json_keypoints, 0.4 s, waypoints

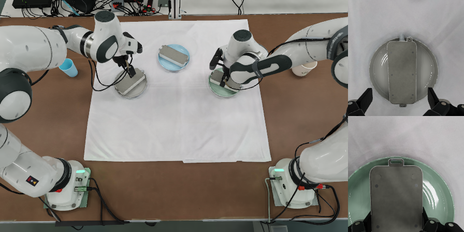R 497 -259 24, 1 0 -100, 89 -46 1, 71. L 499 265 128, 0 0 -100, -73 -68 0, 89. Camera -95 18 1033, 36 1 -93, -1 -100 -1
{"right": {"points": [496.5, -258.9, 144.4, 457.1, -238.2, 24.1, 537.6, -280.0, 24.7]}, "left": {"points": [499.7, 264.7, 247.6, 459.4, 227.9, 127.7, 539.1, 302.0, 127.6]}}

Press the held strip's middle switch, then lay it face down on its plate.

{"right": {"points": [495.8, -259.3, 146.4, 448.2, -234.5, 26.0, 544.5, -285.2, 26.7]}, "left": {"points": [499.8, 268.3, 190.0, 459.4, 231.6, 70.1, 539.0, 305.7, 69.9]}}
